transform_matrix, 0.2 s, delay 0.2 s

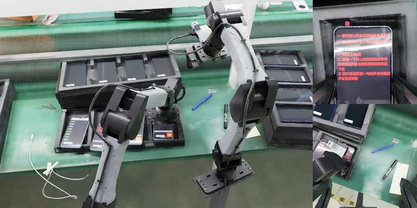R 274 -274 317, 46 2 -89, 0 -100 -2, 98. L 316 -149 36, 37 -17 -91, -44 -90 -1, 77. Camera -477 270 991, 65 -32 -69, -44 -90 0
right matrix: 0.887 0.001 0.461 0.274 -0.008 -1.000 0.018 -0.274 0.461 -0.020 -0.887 0.317; gripper: 0.098
left matrix: 0.820 -0.438 0.368 0.316 -0.405 -0.899 -0.167 -0.149 0.404 -0.012 -0.915 0.036; gripper: 0.077

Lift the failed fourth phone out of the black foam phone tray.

left matrix: 0.823 -0.436 0.364 0.322 -0.390 -0.900 -0.195 -0.154 0.413 0.018 -0.911 0.080; gripper: 0.050
